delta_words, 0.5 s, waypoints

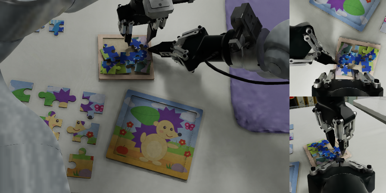R 104 838 628, -75 57 34, 41 0 91, 0. L 77 829 641, 1 99 11, -96 4 -26, 38. Camera 851, 9 85 52, 99 -11 0

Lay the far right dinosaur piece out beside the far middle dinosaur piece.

R right 2 down 2 tipaway 0 L right 3 up 12 away 1 tipright 1 close 7
